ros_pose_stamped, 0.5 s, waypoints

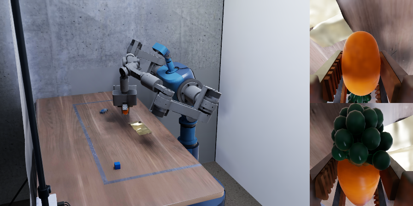R 425 -14 87, 6 20 -98, -96 27 -1, 33. L 434 20 89, -9 -35 -93, 96 -27 0, 30. Base. Camera 857 1716 778, -32 -88 -34, -94 34 0
right_pose: {position: {x: 0.4252, y: -0.0138, z: 0.0869}, orientation: {x: -0.602, y: 0.792, z: 0.062, w: 0.087}}
right_gripper: {position: 0.0329}
left_pose: {position: {x: 0.4345, y: 0.0204, z: 0.0890}, orientation: {x: 0.782, y: 0.596, z: -0.145, w: 0.112}}
left_gripper: {position: 0.0305}
base: {forward: 0.0000, left: 0.0000, turn_left: 0.000}

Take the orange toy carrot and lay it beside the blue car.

right_pose: {position: {x: 0.4253, y: -0.0140, z: 0.0858}, orientation: {x: -0.603, y: 0.791, z: 0.062, w: 0.087}}
right_gripper: {position: 0.0000}
left_pose: {position: {x: 0.4337, y: 0.0188, z: 0.0905}, orientation: {x: 0.781, y: 0.597, z: -0.147, w: 0.112}}
left_gripper: {position: 0.0680}
base: {forward: 0.0000, left: 0.0000, turn_left: -0.001}
